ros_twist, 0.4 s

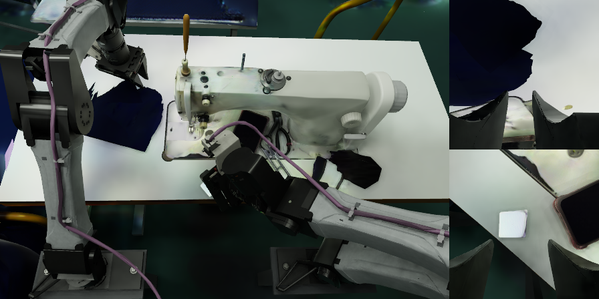R 184 -25 67, 56 49 -67, 66 -75 0, 62. L 473 189 57, 11 -2 -99, 94 -34 11, 27. Camera -41 9 712, 43 -6 -90, -2 -100 5

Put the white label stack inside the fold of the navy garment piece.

right_twist: {linear: {x: -0.004, y: 0.012, z: -0.011}, angular: {x: 0.01, y: -0.02, z: 0.02}}
right_gripper: {position: 0.061}
left_twist: {linear: {x: 0.009, y: -0.003, z: -0.014}, angular: {x: -0.01, y: 0.01, z: 0.06}}
left_gripper: {position: 0.026}
